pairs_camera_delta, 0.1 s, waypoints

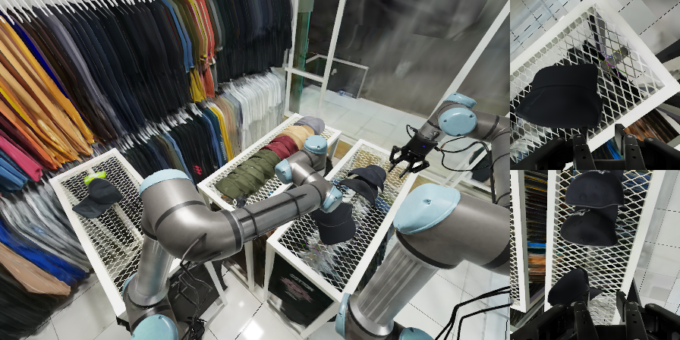R 568 9 884, -28 74 61, 83 50 -23, 41. L 250 126 943, 15 69 71, -97 23 -1, 40. Camera 955, -2 -69 -72

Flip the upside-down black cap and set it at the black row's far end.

R: position x=+0 y=+0 z=-1 rotation rx=-0.4 ry=-0.3 rz=-0.2 grip=-1 | L: position x=+7 y=+37 z=+35 rotation rx=+0.2 ry=-0.1 rz=-0.1 grip=-1
